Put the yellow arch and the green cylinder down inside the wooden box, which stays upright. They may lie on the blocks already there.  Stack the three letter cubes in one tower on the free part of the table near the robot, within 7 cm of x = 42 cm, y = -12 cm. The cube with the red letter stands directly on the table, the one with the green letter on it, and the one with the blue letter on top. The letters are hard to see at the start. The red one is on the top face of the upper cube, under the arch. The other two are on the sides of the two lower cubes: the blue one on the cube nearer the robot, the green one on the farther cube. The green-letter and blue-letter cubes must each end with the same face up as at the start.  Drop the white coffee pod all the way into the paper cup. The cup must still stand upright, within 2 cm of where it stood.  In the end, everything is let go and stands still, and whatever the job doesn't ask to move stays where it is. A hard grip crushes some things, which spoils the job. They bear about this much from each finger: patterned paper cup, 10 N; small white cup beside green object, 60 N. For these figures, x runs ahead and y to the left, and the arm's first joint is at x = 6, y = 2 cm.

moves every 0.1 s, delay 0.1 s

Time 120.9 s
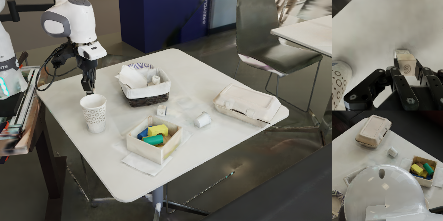C535 R430661508499600501502499600031e368501518

R503501501
R503501501
R503500501
R503500501
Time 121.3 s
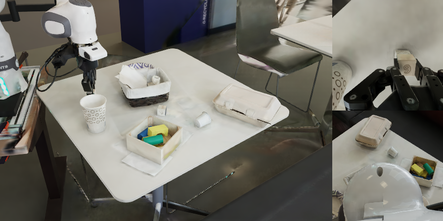C535 R431661508499600501502499600031e369502519

hold
hold
hold
hold
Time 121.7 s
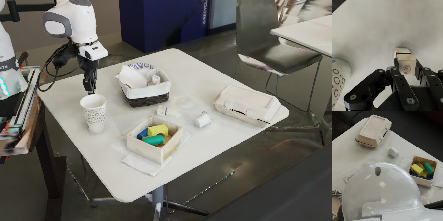C535 R431661508500600500501500600031e369502519

hold
hold
hold
hold
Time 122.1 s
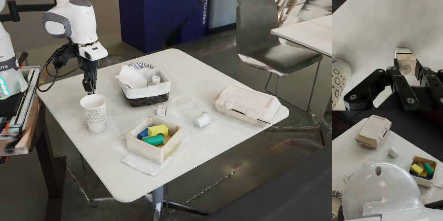C535 R431662508500600500501500600031e370502519

hold
hold
R499500501500500500522
R499500501500500500522
R499500501500500500522
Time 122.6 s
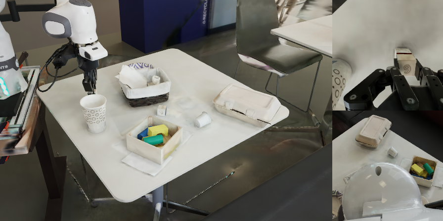C535 R431662508500600500501500600034e370502519

R499500500500500500515
R499500500500500500507
hold
hold
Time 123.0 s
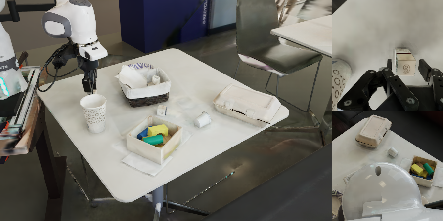C535 R431662508500600500501500600053e369502519

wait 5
R500488500
R500476500
R500456500500501501500
R498438499500502503500
R507426496501503505500
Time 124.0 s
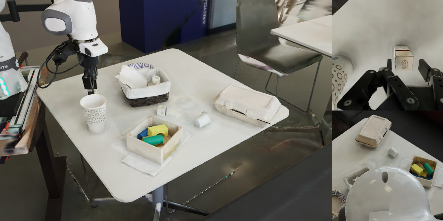C535 R432657508500600500501500600053e364500518

R517420493501504507500
R529435491501504507500
R537453489500503508500
R541471488500503508500
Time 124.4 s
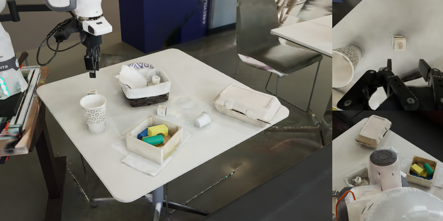C535 R437637507496600502504499600053e348498515

R531487492500503508500
R534497493500502508500
R539502493500501509500
R546503492501501509500
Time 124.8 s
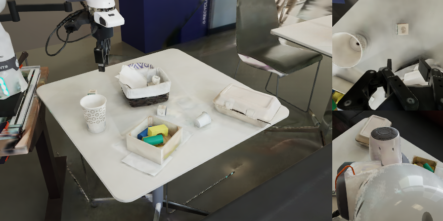C535 R447630504493600501508499600053e353498516

R538503494501500508500
R541503493501500508500
R543503493501500508500
R548501492501500508500
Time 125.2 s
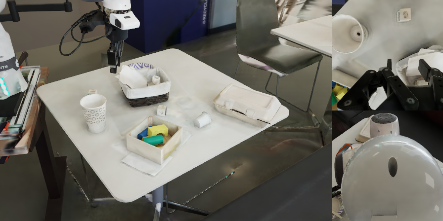C535 R458631501489599502511499599053e366501518

R539501493501499507500
R540502492501499508500
R542503491501500508500
R548502490501500508500
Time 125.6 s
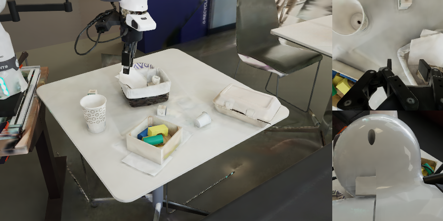C535 R469630499486599502512500599053e377505519

R539502492501500507500
R541506492501500507500
R542509492502500508500
R548511491502500508500
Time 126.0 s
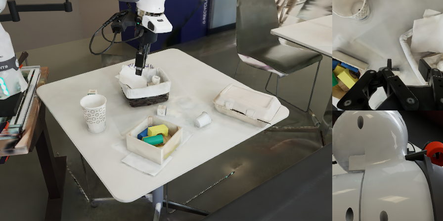C535 R480630496482598502514500599053e388510520

R538510494502500507500
R535521496502500508500
R532531498502500509500
R533538498502500509500
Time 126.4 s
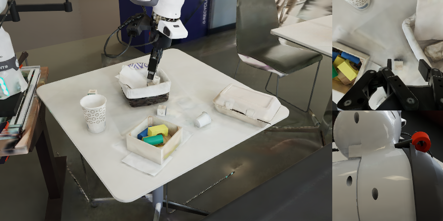C535 R490633493478597503516500599053e399519519

R527544499502500509500
R519545501502500508500
R512541503502500507500
R508534504502500506500
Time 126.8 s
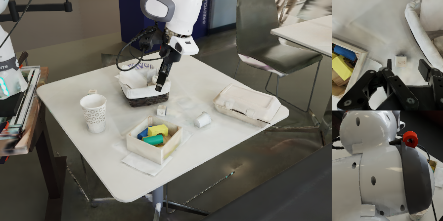C535 R496644492472596504518501598053e409529518

R506525505502500505500
R505519506502500505500
R504515506502500504500
R503513506502500504500
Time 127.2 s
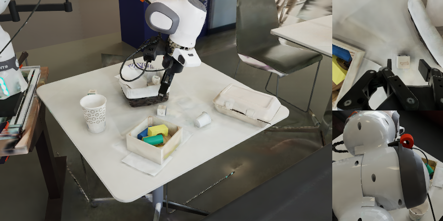C535 R497652491470595505518501598053e413535518

R502512506502501504500
R502512507502501504500
R501513507502501504500
R501513507501500504500
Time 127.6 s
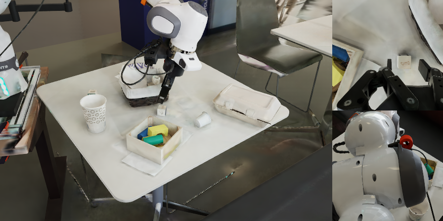C535 R498655491469595505519500598053e415538517

R501510507501500504500
R501507507501500503500
R501504507501500503500
R501503506501500503500
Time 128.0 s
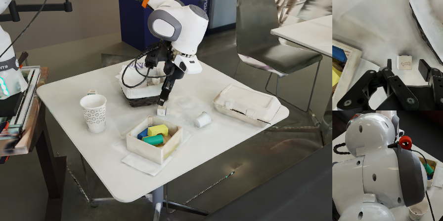C535 R498657491468595505518501598053e416539517

R501503506501500503500
R500503506501501503500
R500503505
R501503504
